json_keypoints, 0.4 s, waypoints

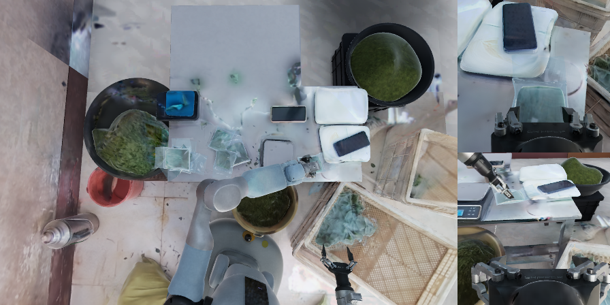R 297 -336 133, 78 20 -59, 26 -97 1, 104. L 616 -156 52, 33 -47 -82, -82 -57 0, 64. Camera 420 199 1253, 9 5 -99, 35 -94 -1
{"right": {"points": [204.0, -360.0, 204.8, 281.5, -276.0, 133.0, 313.3, -395.4, 133.9]}, "left": {"points": [576.1, -99.6, 150.6, 581.2, -180.4, 52.4, 650.4, -131.9, 52.4]}}

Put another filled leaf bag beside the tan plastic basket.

{"left": {"points": [574.6, -100.1, 116.0, 580.4, -179.9, 17.7, 647.1, -133.4, 17.6]}}
